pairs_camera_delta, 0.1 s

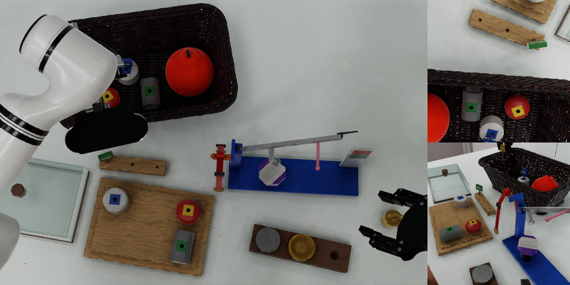R 231 101 861, -65 -19 73, 53 -81 25, 51. L -175 -98 941, -8 -3 100, -97 22 -7, 24. Camera 1025, 0 -29 -96

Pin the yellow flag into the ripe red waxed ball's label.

R: position x=+0 y=+0 z=+0 rotation rx=+0.0 ry=+0.0 rz=+0.0 grip=+1 | L: position x=-3 y=-2 z=+28 rotation rx=+0.3 ry=-0.2 rz=-0.9 grip=-24
